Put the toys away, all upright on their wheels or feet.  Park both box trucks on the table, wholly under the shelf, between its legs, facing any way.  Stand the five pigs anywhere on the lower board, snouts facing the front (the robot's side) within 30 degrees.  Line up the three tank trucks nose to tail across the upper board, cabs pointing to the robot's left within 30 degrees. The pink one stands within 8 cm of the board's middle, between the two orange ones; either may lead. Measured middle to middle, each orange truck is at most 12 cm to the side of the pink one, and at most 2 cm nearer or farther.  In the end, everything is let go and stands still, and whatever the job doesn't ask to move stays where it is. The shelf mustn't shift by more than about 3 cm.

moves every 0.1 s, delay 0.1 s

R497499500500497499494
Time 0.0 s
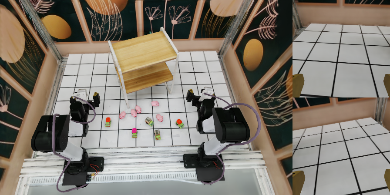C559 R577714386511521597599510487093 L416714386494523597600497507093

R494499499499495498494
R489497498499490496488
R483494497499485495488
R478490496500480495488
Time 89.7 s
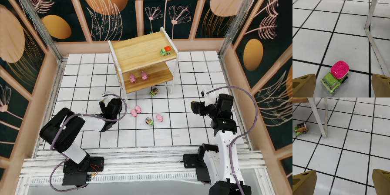C559 R568697361478556580597501526065 L448726382481548586598499522064

L485495505505482502500
L489493507505486501500
L491494508505488502500
L492495509505490502500
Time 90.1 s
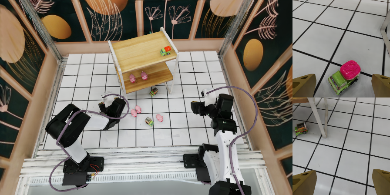C559 R568697361478556580597501526065 L445729382469547583594499535064

L493493508505492502500
L494490507505493502500
L495486507505494501500
L496486508505494502500
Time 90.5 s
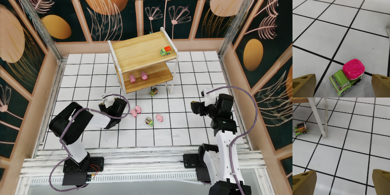C559 R568697361478556580597501526065 L444731382466548581592500538064

L496486507505495502500
L496486507505495502500
L495489505504496502500
L496493503502497502500
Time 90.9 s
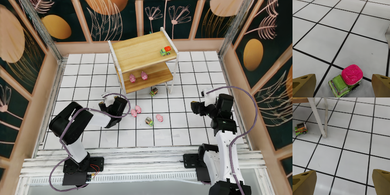C559 R568697361478556580597501526065 L444729383464545582591499541064

L498496501
L499498500
hold
hold
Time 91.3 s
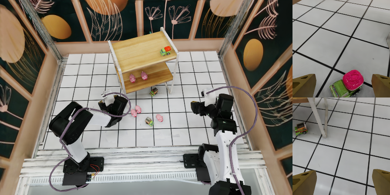C559 R568697361478556580597501526065 L443727384462543582591500543064

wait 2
L501509505500499500500
L501517511501498500500
L500523514
L498522515503498498500
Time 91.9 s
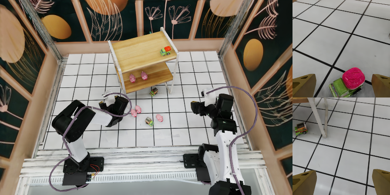C559 R568697361478556580597501526065 L443731384460545580590503543064

L499514513505498496500
L502509512506499496500
L504503510505500496500
L503499508505500496500
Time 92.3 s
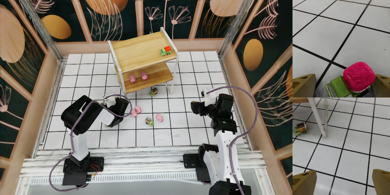C559 R568697361478556580597501526065 L442738386458545579589504545064

L502497507504500496500
L502497507504500497500
L502498506503500497494
L502498506503501497494
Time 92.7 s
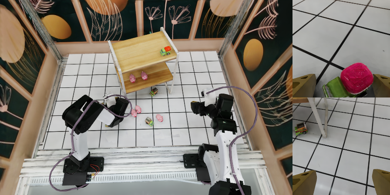C559 R568697361478556580597501526065 L443738387459544580589502545063

L501499505502501498488
L501501503501501499488
L502502501500501500488
L502502499499501500488
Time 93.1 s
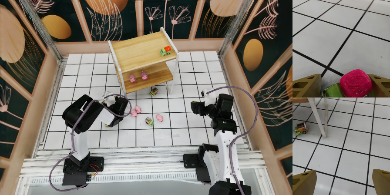C559 R568697361478556580597501526065 L442737388459542581589498546051

L501503499499501500494
L501503498498501500494
L501503499498501500494
L501503498498501500504
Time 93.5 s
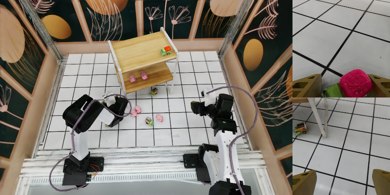C559 R568697361478556580597501526065 L443737388459542581589498546050

L502495496
L504486493
L506472488499504500500
L508458485500506500500
L514445475502510500500
L516445464501512502500
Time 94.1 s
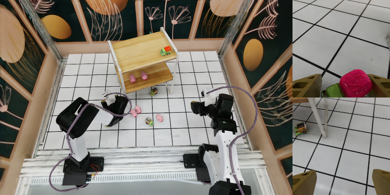C559 R568697361478556580597501526065 L445729387464542583591496542050

L518450453498514504500
L518454449497514506500
L517456449497514507500
L516456451497513508500
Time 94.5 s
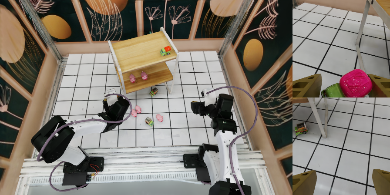C559 R568697361478556580597501526065 L456710375481539590597492524050

L517450459499512507500
L520441467501511506500
L521436477502510504500
L522435484503511505500
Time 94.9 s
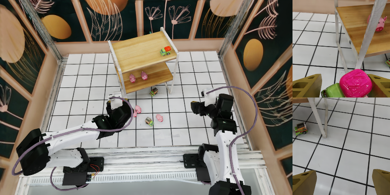C559 R568697361478556580597501526065 L466697364496540591600495507050

L523436493503511505500
L526437499503513505500
L531439508502514505500
L536445514501516505500
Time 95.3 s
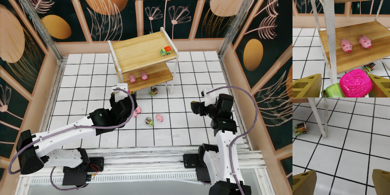C559 R568697361478556580597501526065 L478672363509536593600494492050

L537451520501517506500
L535452525501517505500
L531459526501517504500
L528465525501517503500
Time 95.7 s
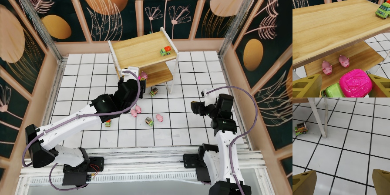C559 R568697361478556580597501526065 L490656371522535591597496477050

L519480517500514503500
L512489510500510503500
L507494504500508502500
L505493504501506501500
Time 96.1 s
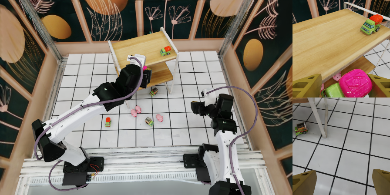C559 R568697361478556580597501526065 L496651377531535588594498467050

L503490506501505499500
L502488505502503498500
L501488502502502498500
L500488500502502498500
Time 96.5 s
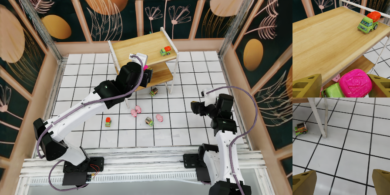C559 R568697361478556580597501526065 L498652379535537586593500462050

L500487500502501497500
L499487500502501497500
L498487500502500497500
L498489500502500498500
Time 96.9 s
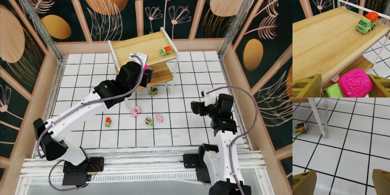C559 R568697361478556580597501526065 L498651379536537586592500461050

L498492500
L499494500
L499496499
L499496499
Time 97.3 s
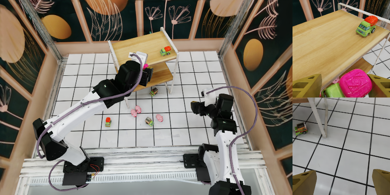C559 R568697361478556580597501526065 L498650379536536586592500461050

L499497499
L499497499
L499497499
L499497499
L499497499
L499497499
L499497499
L499497499
L499497499
L499497499
L503498509501498499500
L508499520501495499500
L513500532502493499500
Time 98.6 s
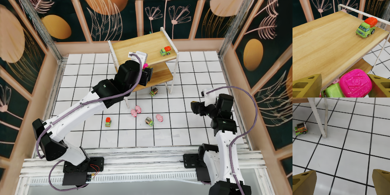C559 R568697361478556580597501526065 L498649379536536586592499461050

L517508542501492500500
L517518545500492501500
L515520543499493502500
L512516540499494501500
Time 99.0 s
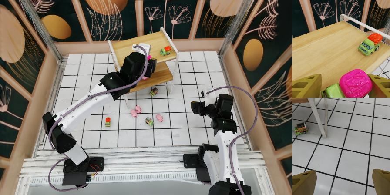C559 R568697361478556580597501526065 L502647389533533589594498466050

L512512537500496501500
L511513534
L512518531
L512523526
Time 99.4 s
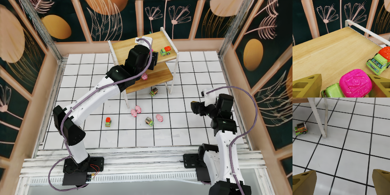C559 R568697361478556580597501526065 L504647399529531590595497470050

L513525521498501502500
L511523515
L511519511
L510516509
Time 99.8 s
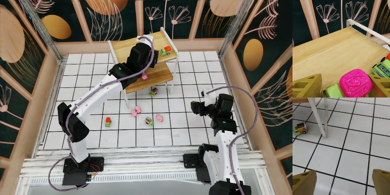C559 R568697361478556580597501526065 L505649403529532590595498470050

L509517509
L509518509
L508518509
L507516508498500502515
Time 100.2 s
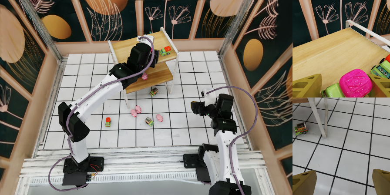C559 R568697361478556580597501526065 L506650404529531590595498470050

L504511505498500501515
L501503502500500500510
L500497500
L499497500
